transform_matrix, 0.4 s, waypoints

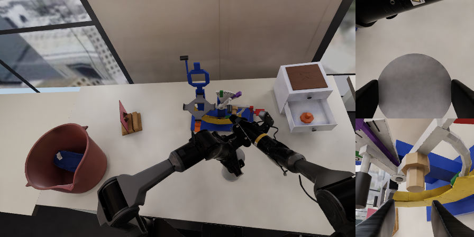R 420 -49 159, 75 60 -29, 1 -44 -90, 34. L 255 -38 196, 21 -36 -91, -86 -51 0, 75. Camera -6 1 892, 50 22 -84, 12 -98 -18
right matrix: 0.664 0.008 0.748 0.420 -0.669 -0.440 0.599 -0.049 0.333 -0.898 -0.287 0.159; gripper: 0.034
left matrix: 0.461 -0.862 0.210 0.255 -0.783 -0.507 -0.360 -0.038 0.417 0.002 -0.909 0.196; gripper: 0.075

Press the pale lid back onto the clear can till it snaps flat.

left matrix: 0.460 -0.866 0.194 0.252 -0.795 -0.499 -0.345 -0.038 0.396 0.005 -0.918 0.187; gripper: 0.064
